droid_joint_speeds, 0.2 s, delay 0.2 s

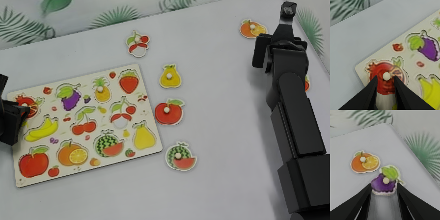R joints -26 4 -7 -70 2 -17 46, 585 -342 36, 70 -34 -63, -43 -90 1, 40. L joints 42 -30 -44 50 40 -30 -24, 603 233 11, 59 -47 -66, -63 -78 -1, 26. Camera 118 59 759, 46 -14 -88, -29 -96 0

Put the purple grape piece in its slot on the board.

[-0.02, 0.00, -0.02, 0.03, -0.03, 0.01, 0.01, 0.72, -0.44, -0.14, 0.17, 0.82, 0.06, 0.81, -0.44, 0.50]
